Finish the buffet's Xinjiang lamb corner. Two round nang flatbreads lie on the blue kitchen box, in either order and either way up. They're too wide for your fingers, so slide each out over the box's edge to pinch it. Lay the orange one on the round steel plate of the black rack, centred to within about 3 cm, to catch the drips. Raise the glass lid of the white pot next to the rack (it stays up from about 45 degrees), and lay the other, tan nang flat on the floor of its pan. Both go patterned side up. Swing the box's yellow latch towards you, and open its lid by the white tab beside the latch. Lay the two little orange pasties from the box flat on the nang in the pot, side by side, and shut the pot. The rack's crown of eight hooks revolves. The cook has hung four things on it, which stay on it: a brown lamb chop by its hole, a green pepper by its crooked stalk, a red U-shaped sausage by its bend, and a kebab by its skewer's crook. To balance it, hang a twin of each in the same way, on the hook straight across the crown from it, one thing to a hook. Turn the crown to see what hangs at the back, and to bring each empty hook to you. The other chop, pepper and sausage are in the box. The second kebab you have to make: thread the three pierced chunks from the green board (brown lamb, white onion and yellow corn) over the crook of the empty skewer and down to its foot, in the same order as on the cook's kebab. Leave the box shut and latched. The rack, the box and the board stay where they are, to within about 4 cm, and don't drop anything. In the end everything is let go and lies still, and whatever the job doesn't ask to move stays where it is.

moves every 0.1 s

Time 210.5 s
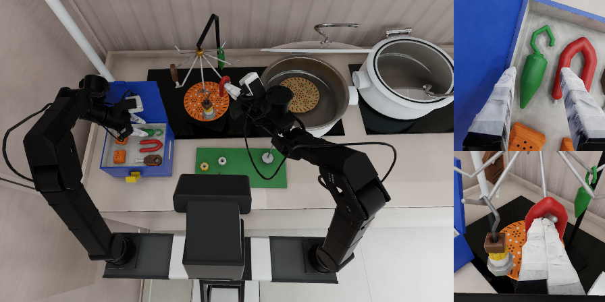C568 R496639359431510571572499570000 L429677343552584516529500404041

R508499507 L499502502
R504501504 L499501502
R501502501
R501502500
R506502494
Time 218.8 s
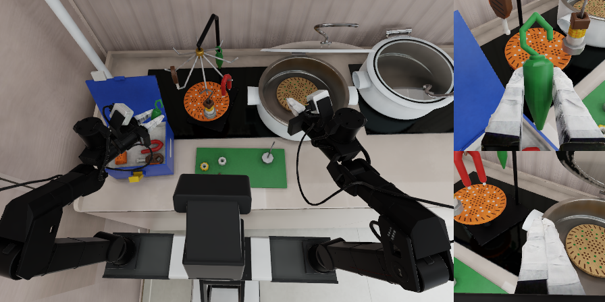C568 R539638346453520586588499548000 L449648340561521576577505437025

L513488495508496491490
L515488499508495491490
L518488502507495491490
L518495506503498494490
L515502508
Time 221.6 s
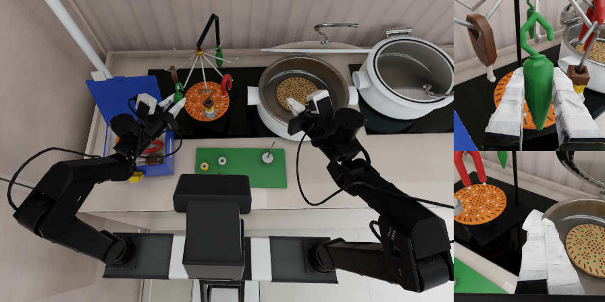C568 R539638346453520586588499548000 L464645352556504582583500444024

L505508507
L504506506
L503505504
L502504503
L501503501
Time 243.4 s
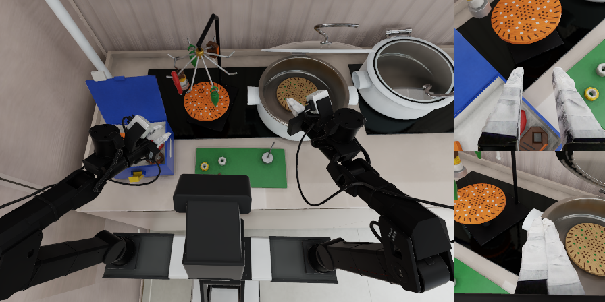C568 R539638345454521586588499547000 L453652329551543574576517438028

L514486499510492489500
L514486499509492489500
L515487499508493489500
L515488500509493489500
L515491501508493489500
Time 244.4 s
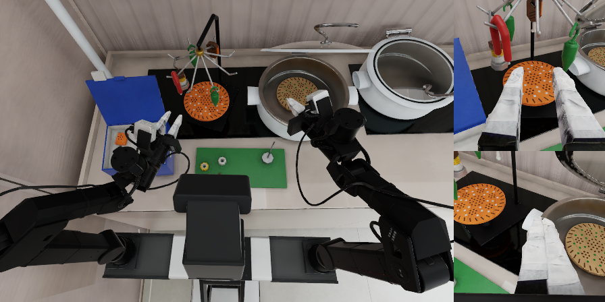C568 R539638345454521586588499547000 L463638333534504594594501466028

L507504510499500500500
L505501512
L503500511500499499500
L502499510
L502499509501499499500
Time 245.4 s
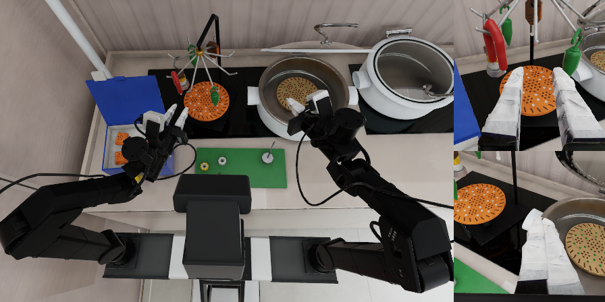C568 R539638345454521586588499547000 L466639339533504594594500467028

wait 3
L494506498497504504493
L488512494493508508493
L479512493492509510500
L476507492493509510500
L475506492493508510500
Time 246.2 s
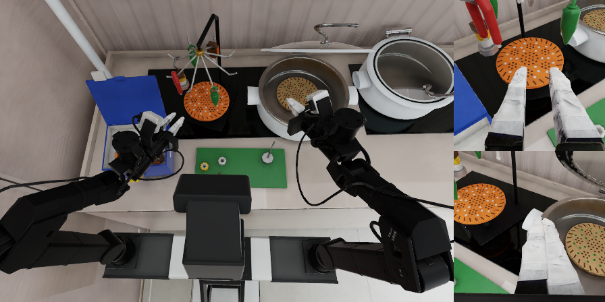C568 R539638345454521586588499547000 L462647336547523585586510450022

L476506492493508510500
L476505493494508510500
L477507494493507510500
L477508494493507510500
L479508494493508510500
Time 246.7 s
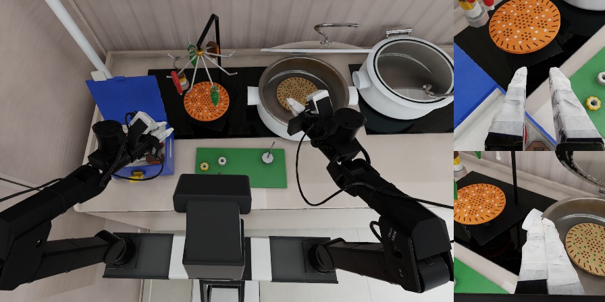C568 R539638345454521586588499547000 L454654332556544570572517433022

L479508495493507510500
L480509495493507509500
L481510495493508509500
L481512496492507510500
L481513497491507510500
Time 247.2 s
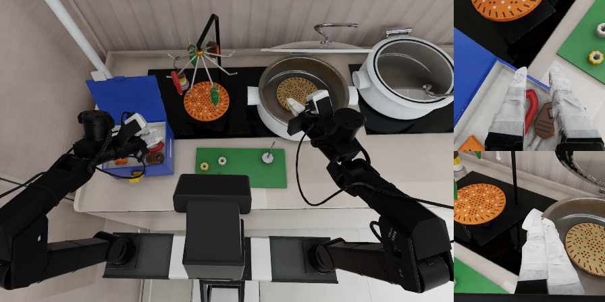C568 R539638345454521586588499547000 L447658328557560556558520421022

L483514496491508510500
L482515496491507510500
L483516495491508510500
L482516495490509511500
L482517495489509511500
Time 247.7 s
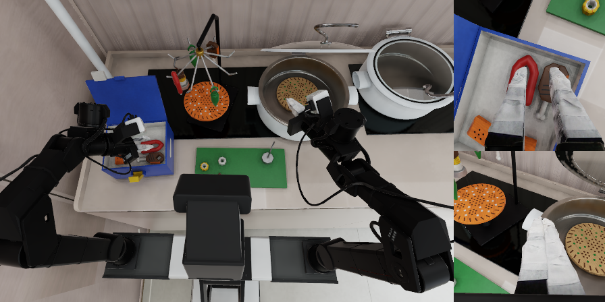C568 R539638345454521586588499547000 L438665324551578536537517409022

L481518495489509511500
L481519494489510512500
L482518494489509512500
L485516495490508510500
L488514496492507507500
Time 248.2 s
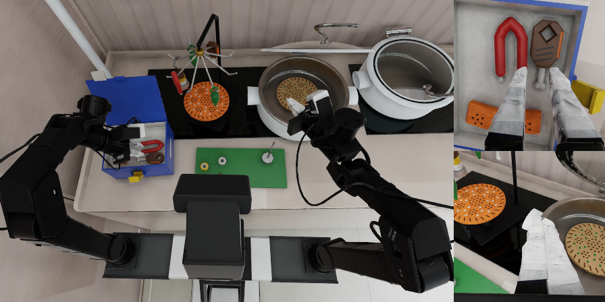C568 R539638345454521586588499547000 L430672321540591515518509402022

L493509498495503504500
L493507499496502504500
L493506498496504504500
L493506498496504504500
L494507498496503504500
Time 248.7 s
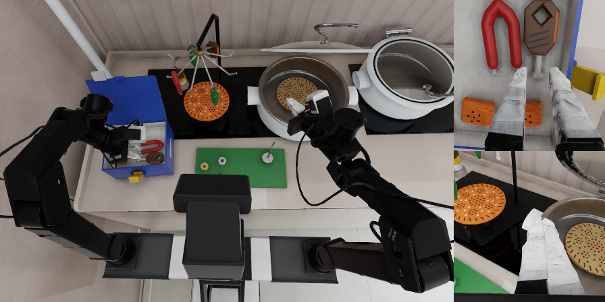C568 R539638345454521586588499547000 L427675320534594507512503401022

L494506497497503504500
L494506497497504504500
L496504498497503503500
L498503500
hold
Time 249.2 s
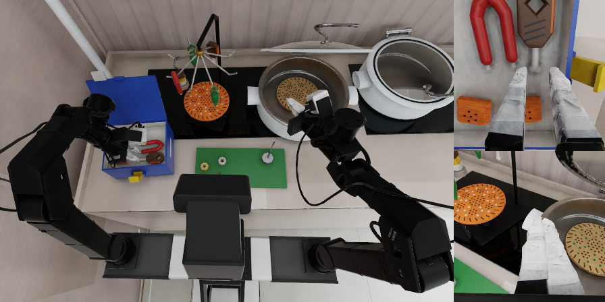C568 R539638345454521586588499547000 L426677319530595502508500400022

hold
hold
hold
L500509501500500506500
L501516502500500510500
L505516501499501508500
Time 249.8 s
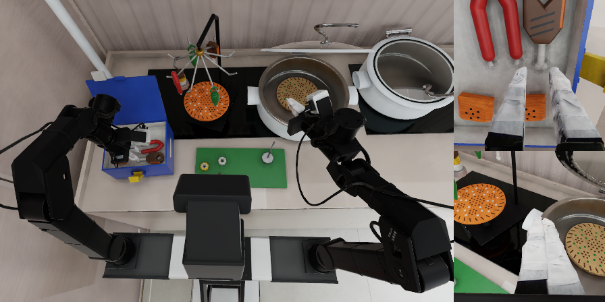C568 R539638345454521586588499547000 L425680320521598503509502400022

L505514499498501504500
L503513499
L502512499499500501500
L501509499
L501508499
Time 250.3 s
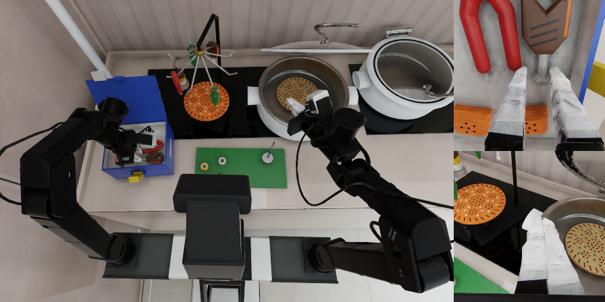C568 R539638345454521586588499547000 L425685321519598503508501400022

L501508498
L501509498
L501509498
L501507499
L501504498
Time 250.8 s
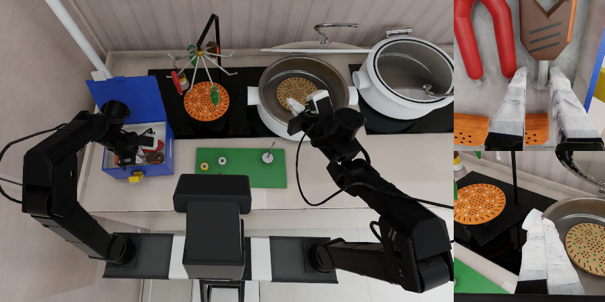C568 R539638345454521586588499547000 L425688320518598502508501400022

L501502499
hold
hold
L501502499500500501479
L500504499499500501479
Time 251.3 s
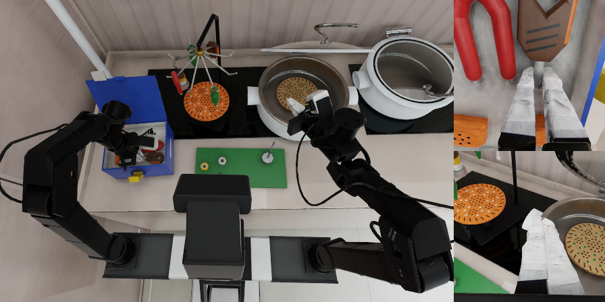C568 R539638345454521586588499547000 L425688320518598502508501400009

L501503499499500500491
L500502499500500500494
L500502499500500500494
L500502499499500500494
L500491500
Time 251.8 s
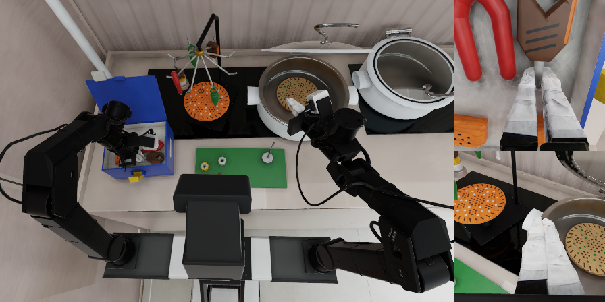C568 R539638345454521586588499547000 L425688320518598502508500400008

L500481501
L500474505
L500472507
L500482505
L500492503
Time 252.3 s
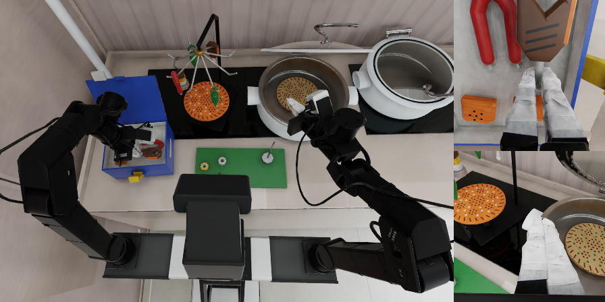C568 R539638345454521586588499547000 L426679321518598501508500400008

L500498501
hold
L499498500
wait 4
L502491501502499498494
L504483502503497496494
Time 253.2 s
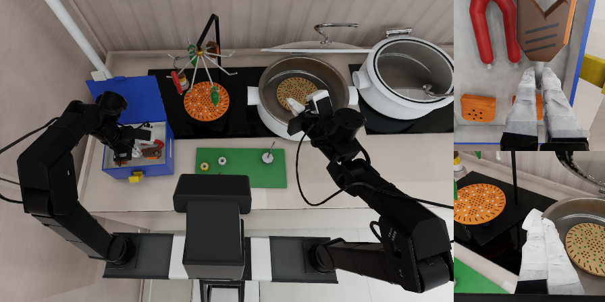C568 R539638345454521586588499547000 L426678321519598501509500400007

L510481504508493492494
L514482506511490489494
L515484504512489487494
L515485503512489487494
L515486502513489487494
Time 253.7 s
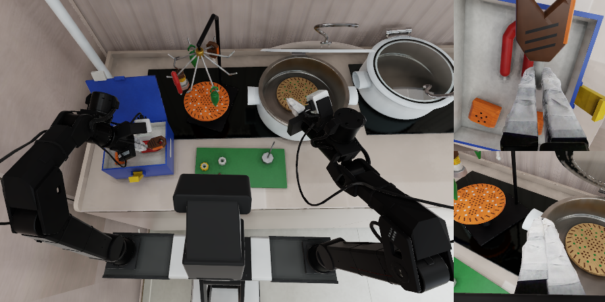C568 R539638345454521586588499547000 L433672324536591521529511405007

L516485502513489487494
L516485501512490488494
L516485501512491488494
L516486500512492488494
L516487499511492489494
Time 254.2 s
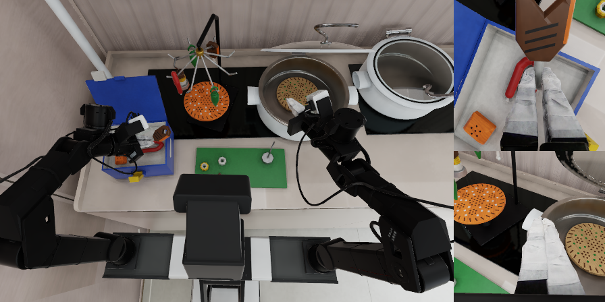C568 R539638345454521586588499547000 L440666327547576545550519415007

L516488499511493489494
L515488500511493490494
L514489499510493490494
L515488499510493490494
L515489499509493490494
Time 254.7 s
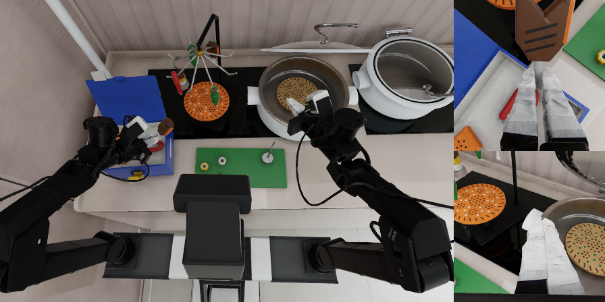C568 R539638345454521586588499547000 L446662329551559563566520428007

L516490499509494490494
L516490499509494490494
L516491499509494489494
L516491499509494489494
L515492499508493490494
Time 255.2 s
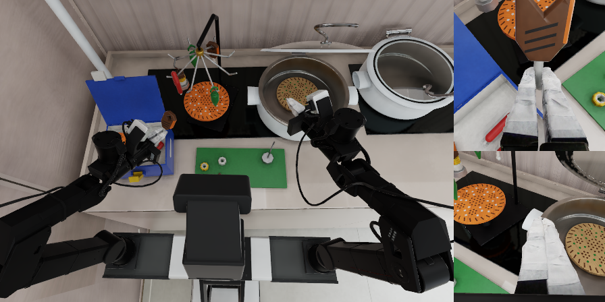C568 R539638345454521586588499547000 L452656331548539578580517442007

L516493499508494490494
L517494499508495490494
L517497500507494491494
L517498500506494491494
L518498500506495491494
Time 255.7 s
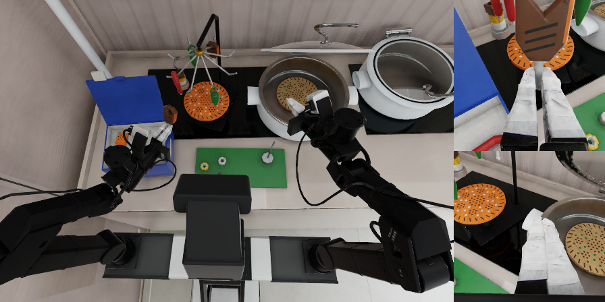C568 R539638345454521586588499547000 L456651332542520589589510456007

L518499501506495492494
L519500504505495492494
L519500507505495492494
L517503510503497495494
L514507511
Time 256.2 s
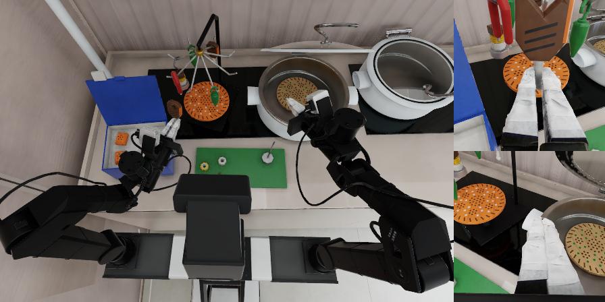C568 R539638345454521586588499547000 L463648335534504594594501466007

L509506511
L506501510
L504500509501499499494
L503501509
L504501509
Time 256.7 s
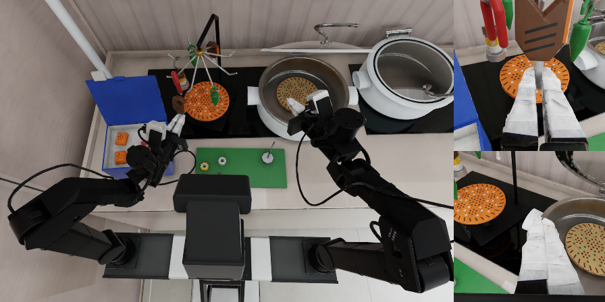C568 R539638345454521586588499547000 L465648339533504594594501467007

L503500509
L503500506
L501501503
hold
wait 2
L503502507
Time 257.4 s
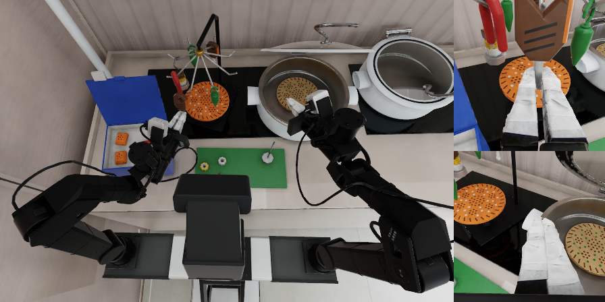C568 R539638345454521586588499547000 L466648341533504594594501467007

L506504513
L507508516
L507510516
L505511515
L504510513
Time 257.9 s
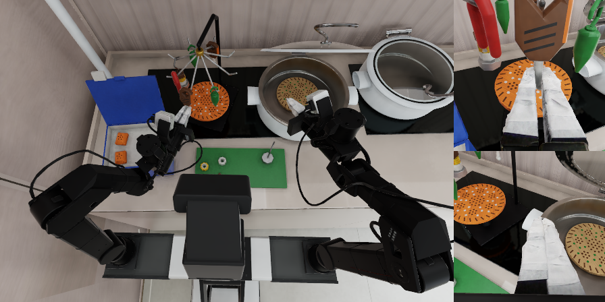C568 R539638345454521586588499547000 L469650347533503594594501467007

L502508508
L502506507
L502505506
L502505507
L502504506
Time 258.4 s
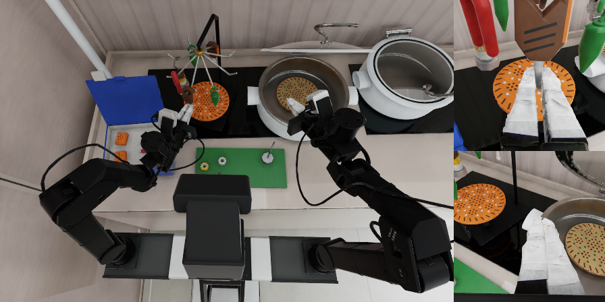C568 R539638345454521586588499547000 L470653350533504594594501467007

L502503505
L501503504
L500503502
L500504500
L500503499
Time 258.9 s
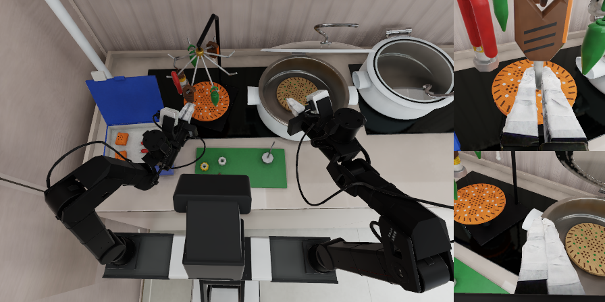C568 R539638345454521586588499547000 L470654351533503594594501467007

L500502500
L500502500
hold
hold
hold
L500501499500500499540
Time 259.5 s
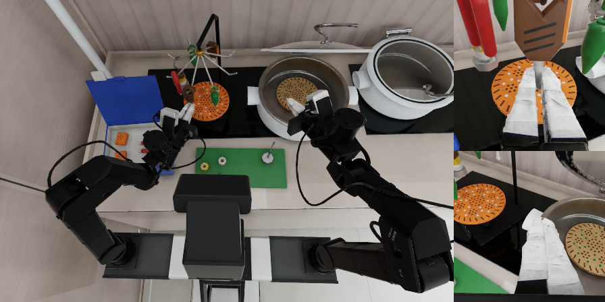C568 R539638345454521586588499547000 L470654352533503594594500467011

L500501499500500499540
L500501499500500500535
L500501500500500500515
hold
hold
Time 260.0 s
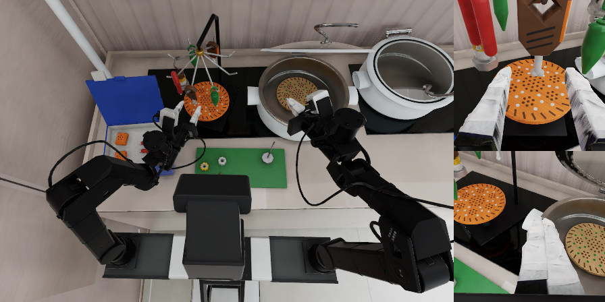C568 R539638345454521586588499547000 L470655351533503594594500467050

hold
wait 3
L496500487
L492500474
L487500466498503503500
L485497465497506504500
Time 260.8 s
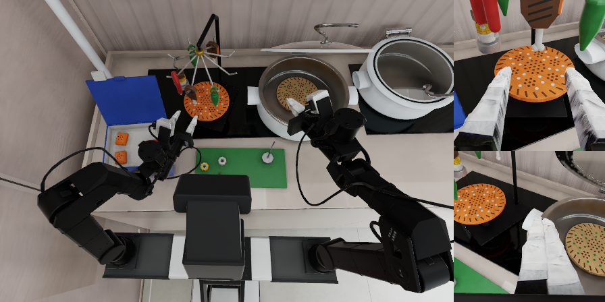C568 R539638345454521586588499547000 L467658343535507594594502465050

L483496475495508506500
L482496484494509507500
R485501501501496501500 L481494494496506506500
R469501501502492502500 L482492498498505505500
R462503501502491502500 L486494500498504505500
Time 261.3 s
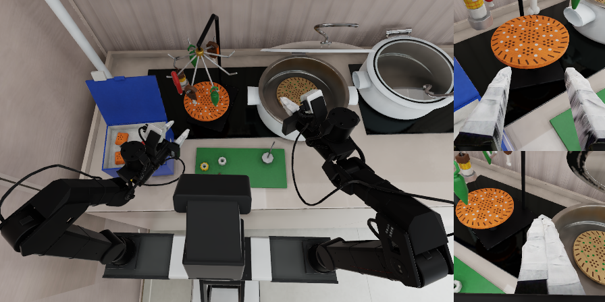C568 R532637346449518584585499552000 L461661337547523585586509450050

R461505501502491502500 L486495501497504505500
R460503500503491502500 L488496500497505505500
R461503500503491502500 L487496501497504504500
R461504503502491502500 L487497501497504505500
R461504506502492502500 L486498500497505506500
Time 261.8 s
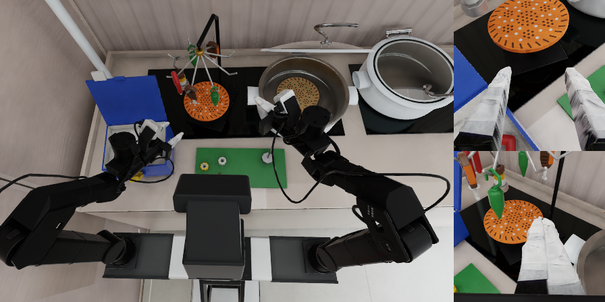C568 R515638347437512577577499563000 L457664336553536577579513440050

R467504506502494501500 L488497501497504505500
R472504511501496500500 L487497501497505505500
R473503518 L487499500496507507500
R482503514 L484501501495506508500
R491503505 L484500501494506508500
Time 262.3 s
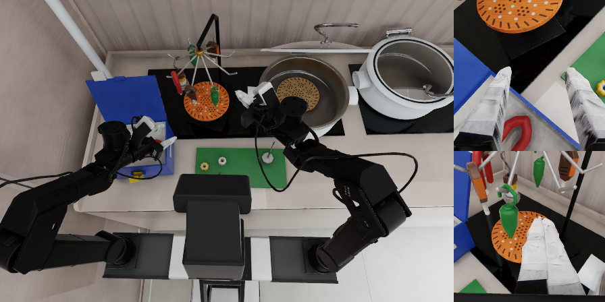C568 R504639353433510574574499567000 L452666334557548567569516430050

R498501500 L484501501494507508500
L485501502495507508500
L485503502494506508500
L486505502493506508500
L486505502493507507500
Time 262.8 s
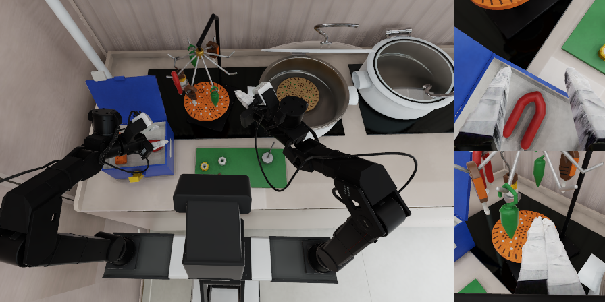C568 R503639353433510574574499567000 L446668333558564551554517418050

L486506502493507507500
L485507502493506508500
L486507502493507509500
L486507501492508509500
L486508501492508508500
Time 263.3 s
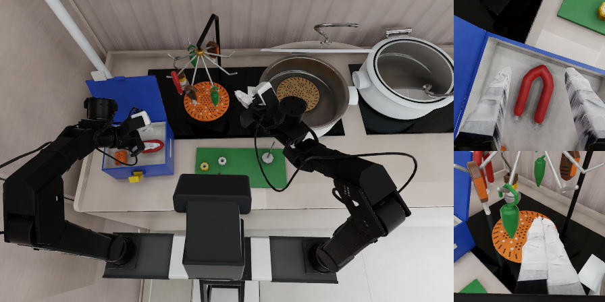C568 R503639353433510574574499567000 L440671332553577535538515409050

L486509501491508508500
L485510501491508509500
L485509502491508509500
L487509501492508509500
L489508502493506507500
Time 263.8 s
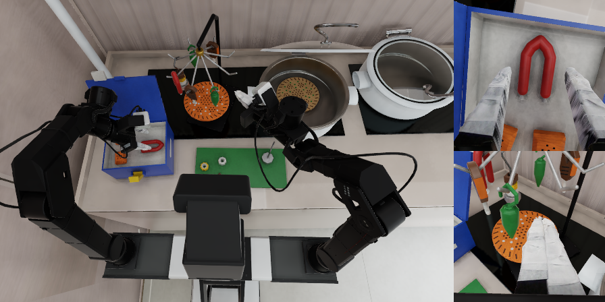C568 R503639353433510574574499567000 L433675331545588517522507403050

L491507501494505505500
L492506501495504505500
L492505501496504505500
L493505501496505505500
L492505500496505505500
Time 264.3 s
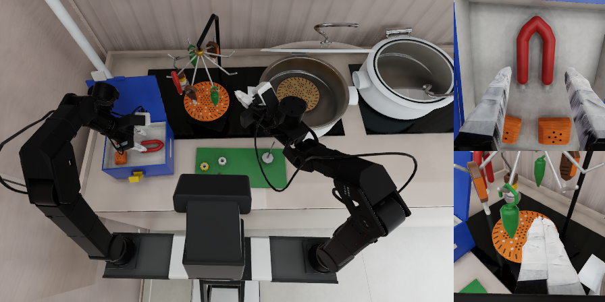C568 R503639353433510574574499567000 L430677331538592507513502401050

L495503501497503503500
L498501501
L499500502
hold
hold
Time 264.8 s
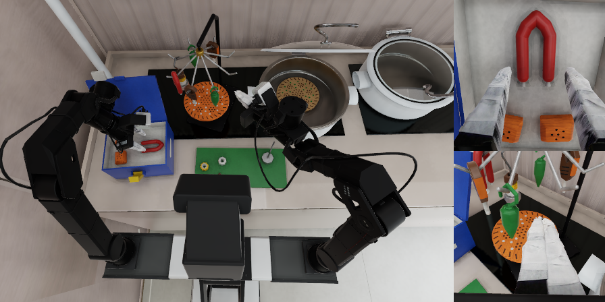C568 R503639353433510574574499567000 L429678331537593504512500401050

hold
hold
hold
hold
R496500501 L501508500499499506510
R493500502 L503517500499499511510
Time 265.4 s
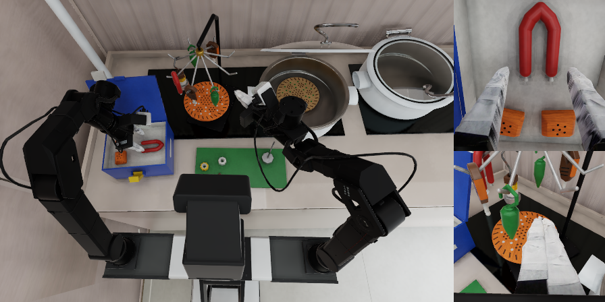C568 R503639353433510574574499567000 L428679332530595505514501401056

R488501507 L507520500499501508506
R485502512 L508520497498502504500
R484503514 L504518498
R485502514 L503516498
R490501509 L502510498
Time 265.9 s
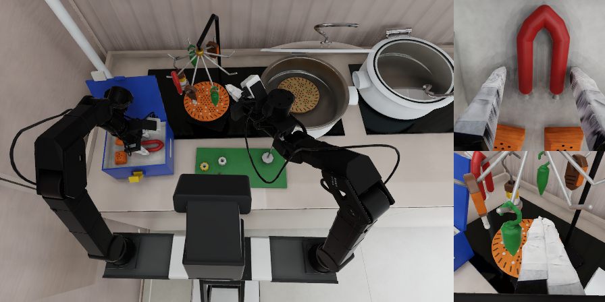C568 R496639358433510574574499567000 L429687332525597504512501401059

R495500504500501500500 L502505498
R496501499500502500500 L502502499
R494501496499503500500 L502501499
R490501493499505500500 L502501499
R488501490500506500500 L502501499
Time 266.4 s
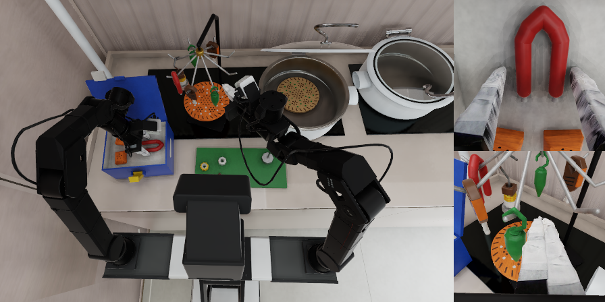C568 R495639358438510578578498562000 L429687332525597504512501401059

R482502487500507500500
R479504487499509500500
R474504488499509500500
R473502489499509500500
R472501492500510501500
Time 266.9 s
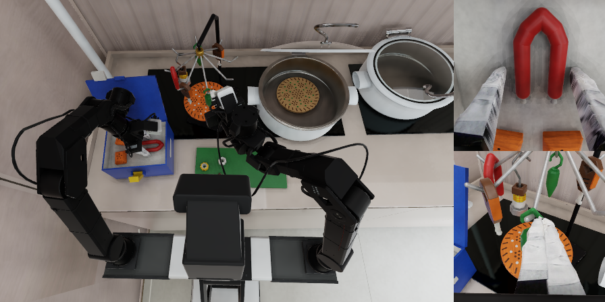C568 R485639353455510589589498545000 L430687331525597504512501401059

R471501494500510501500
R471502497499509500500
R471501499499509500500
R476500500500508500500
R480501501500506501500
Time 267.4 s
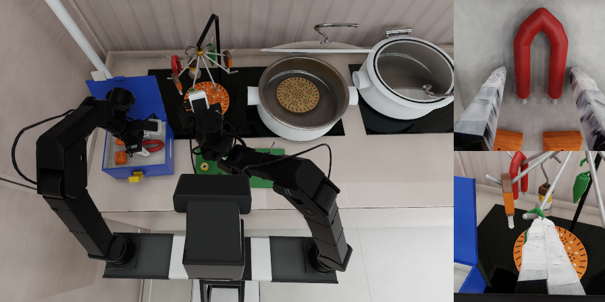C568 R474639352471510595596499529000 L430687331525597504512501401059

R489501501500503500500
R495501500
R499501499
R499500498
R499501490500499500500
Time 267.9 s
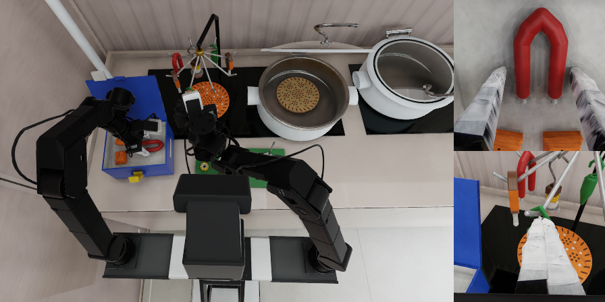C568 R472639352473510596596499528000 L430687331525597504512501401059

R499501482
R500501478500498500500
R501499479500497500500
R506500486500497500500
R509500491500496500500
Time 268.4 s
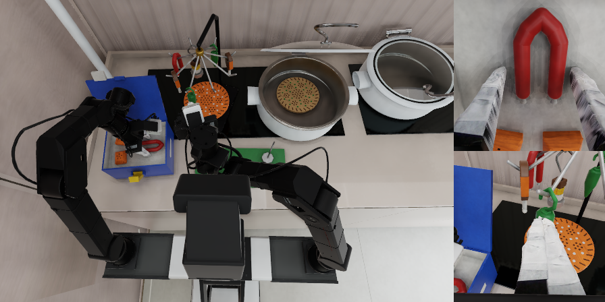C568 R472639343469510594595499532000 L430687331525597504512501401059

R519500495500493500500
R529500498500491500500
R538500504500491499500
R540500507500490499500
R538502509499490499500
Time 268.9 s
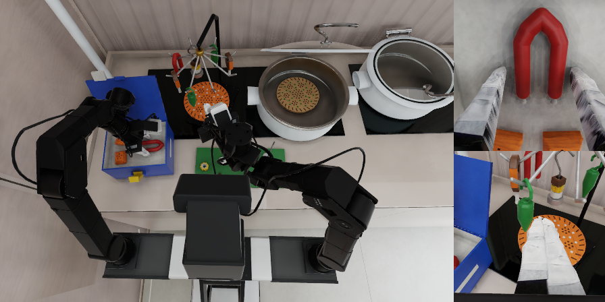C568 R484639343451510586587499550000 L430687331525597504512501401059

R537502511500491499500
R533501514500492500500
R530502516500493500500
R525501516499494500500
R521502514499495499500
